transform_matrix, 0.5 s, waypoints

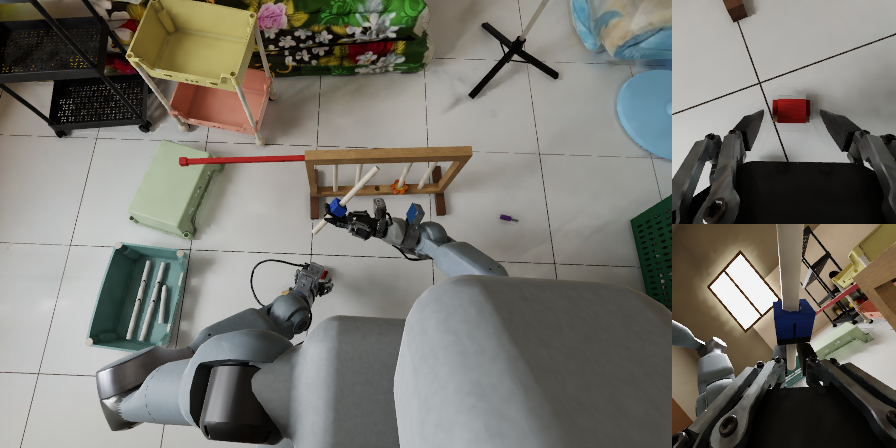R 351 149 292, 7 97 25, 80 10 -60, 15. L 240 178 29, 47 -16 -87, -33 -95 0, 76. Camera 75 114 1201, 28 1 -96, 6 -100 0
right matrix: 0.602 0.796 0.066 0.351 -0.240 0.102 0.965 0.149 0.762 -0.597 0.252 0.292; gripper: 0.015
left matrix: 0.819 -0.325 0.473 0.240 -0.281 -0.946 -0.165 0.178 0.501 0.002 -0.866 0.029; gripper: 0.076

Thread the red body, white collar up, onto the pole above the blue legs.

right matrix: 0.603 0.795 0.065 0.351 -0.239 0.102 0.966 0.149 0.761 -0.598 0.251 0.292; gripper: 0.000
left matrix: 0.822 -0.320 0.472 0.244 -0.274 -0.948 -0.164 0.176 0.500 0.006 -0.866 0.015; gripper: 0.072
